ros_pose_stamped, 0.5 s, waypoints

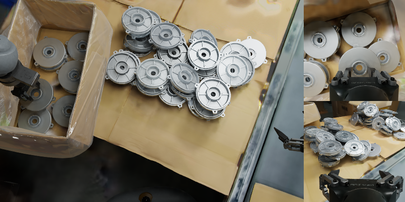R 301 -467 168, 77 30 -57, 37 -93 0, 102. L 508 316 87, -1 0 -100, -86 51 1, 42. Camera 132 -30 1140, 27 -3 -96, -12 -99 0
right_pose: {position: {x: 0.3014, y: -0.4666, z: 0.1677}, orientation: {x: -0.869, y: -0.167, z: -0.458, w: 0.086}}
right_gripper: {position: 0.1018}
left_pose: {position: {x: 0.5079, y: 0.3165, z: 0.0872}, orientation: {x: 0.495, y: -0.869, z: -0.001, w: 0.003}}
left_gripper: {position: 0.0421}

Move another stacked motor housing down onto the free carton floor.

left_pose: {position: {x: 0.5488, y: 0.3096, z: 0.0876}, orientation: {x: 0.499, y: -0.867, z: -0.001, w: 0.003}}
left_gripper: {position: 0.0277}
